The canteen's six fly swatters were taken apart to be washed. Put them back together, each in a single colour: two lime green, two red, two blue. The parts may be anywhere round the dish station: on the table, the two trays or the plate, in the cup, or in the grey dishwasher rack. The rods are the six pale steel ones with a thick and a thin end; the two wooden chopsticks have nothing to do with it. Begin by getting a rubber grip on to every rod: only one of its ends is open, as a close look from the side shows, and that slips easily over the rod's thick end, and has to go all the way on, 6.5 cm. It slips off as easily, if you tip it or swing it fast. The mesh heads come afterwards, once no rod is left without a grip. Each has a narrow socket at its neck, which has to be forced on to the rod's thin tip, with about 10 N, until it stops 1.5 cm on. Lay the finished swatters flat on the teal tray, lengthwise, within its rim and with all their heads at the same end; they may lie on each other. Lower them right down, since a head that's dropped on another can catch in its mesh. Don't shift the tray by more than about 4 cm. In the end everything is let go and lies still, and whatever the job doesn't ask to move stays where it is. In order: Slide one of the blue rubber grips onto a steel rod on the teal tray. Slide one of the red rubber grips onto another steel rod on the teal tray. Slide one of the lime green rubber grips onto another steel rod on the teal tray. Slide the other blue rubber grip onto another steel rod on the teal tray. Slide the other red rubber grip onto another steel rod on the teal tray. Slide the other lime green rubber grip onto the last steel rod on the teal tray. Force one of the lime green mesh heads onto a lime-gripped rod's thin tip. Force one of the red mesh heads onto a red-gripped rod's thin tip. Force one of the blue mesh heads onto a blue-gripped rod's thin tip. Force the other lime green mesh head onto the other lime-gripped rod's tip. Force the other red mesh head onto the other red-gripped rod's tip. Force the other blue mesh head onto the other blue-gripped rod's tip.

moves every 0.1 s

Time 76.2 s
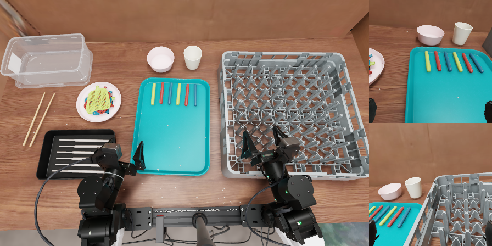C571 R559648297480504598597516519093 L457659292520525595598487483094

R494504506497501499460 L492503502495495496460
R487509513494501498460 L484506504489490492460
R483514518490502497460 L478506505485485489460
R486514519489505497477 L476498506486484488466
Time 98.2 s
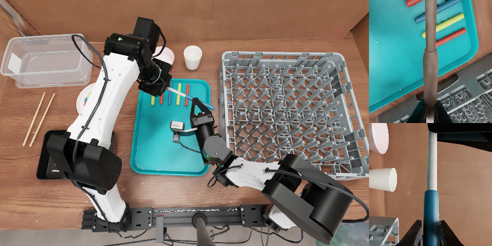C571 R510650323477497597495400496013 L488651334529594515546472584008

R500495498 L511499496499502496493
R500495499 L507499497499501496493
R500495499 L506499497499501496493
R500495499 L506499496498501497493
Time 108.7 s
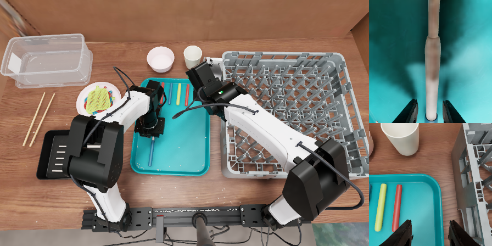C571 R523660342506576565600500491031 L470697305498598480600501492023

L501492504
L503485509
L504481514
L504480514
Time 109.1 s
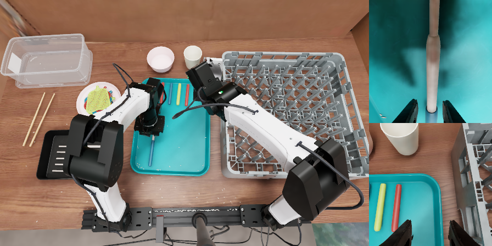C571 R523661342507576565600499491031 L470694306498598479600501492023

L503481509
L502483505
L502482506
L502480507504500499500
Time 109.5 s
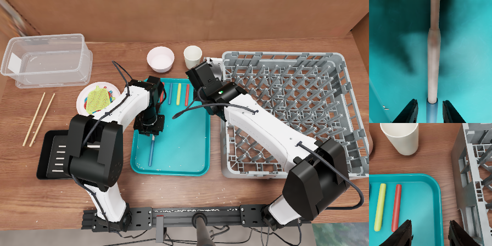C571 R523661342507576565600499491031 L470693305497597477600501492023

L503478508504500499500
L503476509505500499500
L503477510506500498500
L503480509506500498500
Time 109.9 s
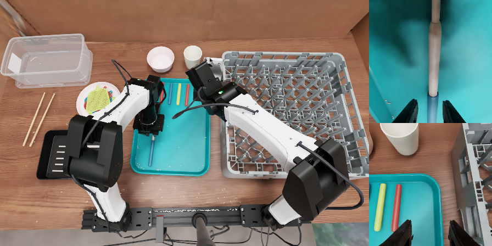C571 R523661342507576565600499491031 L470691305496597476600502492023

L503481509506500498500
L503482509506500499500
L503482509506500499500
L503482509506500498500
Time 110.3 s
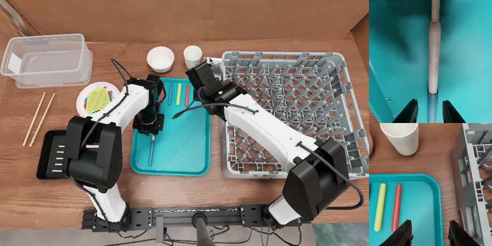C571 R523661342507576565600499491031 L470689306497597477600501492023

L503485508505500498500
L502491505
L501498501
hold
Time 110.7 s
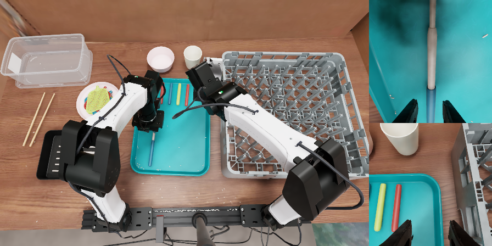C571 R523661342507576565600499491031 L471686307498598481600501492023

hold
R496505502 L492492498500492500500
R492510504 L484483497500484500500
R490515505 L475480496500478500500
R488515506 L471483497501475500500
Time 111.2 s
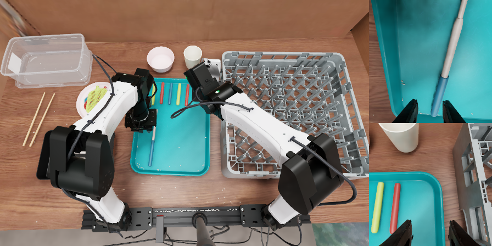C571 R522665343507577564600498491031 L464682306500598480600501508023

R487512506 L469490496501475500500
R485511506 L467495493500475500500
R483511506 L465500488498475499500
R483512505 L464504485497475499500
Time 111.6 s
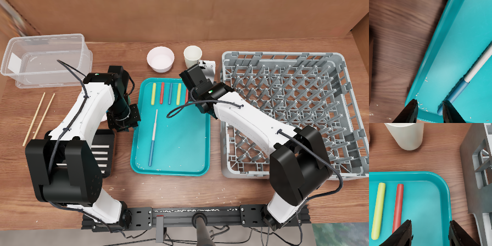C571 R519670345508577564600498491031 L452678307505599484594501535023

R484512505 L464506485497475499500
R484512505 L465506486498475499500
R484512506502501502500 L465506487498475499500
R484512505 L465506488498476499500
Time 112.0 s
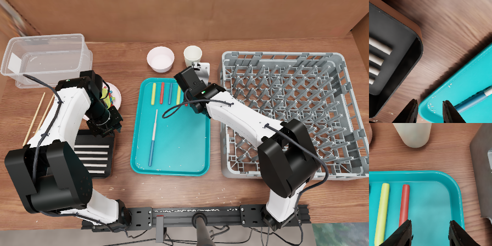C571 R515675347507577564600498491031 L438678303509598485581502559023

R484512505 L465506489499476499500
R484512505 L465506489499476499500
R483513505 L466506489499476499500
R483513505 L466506490499476499500
